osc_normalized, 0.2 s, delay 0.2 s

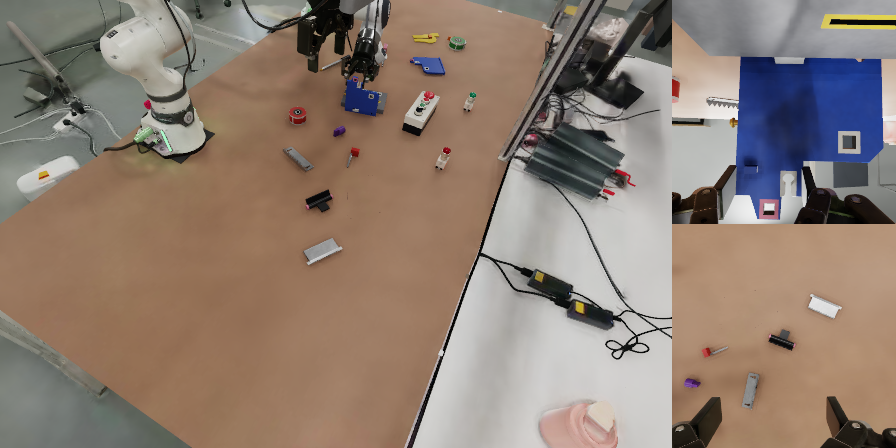R 527 -528 453, 4 -2 -100, -11 -99 1, 88. L 404 -66 117, 25 -94 -25, 96 26 -1, 55. Camera 859 -1163 863, -24 55 -80, 88 47 6

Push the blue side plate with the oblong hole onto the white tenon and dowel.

[0.000, 0.000, 0.000, 0.000, 0.000, 0.000, -1.00, -0.004, 0.011, -0.001, 0.000, 0.000, 0.000, 0.67]
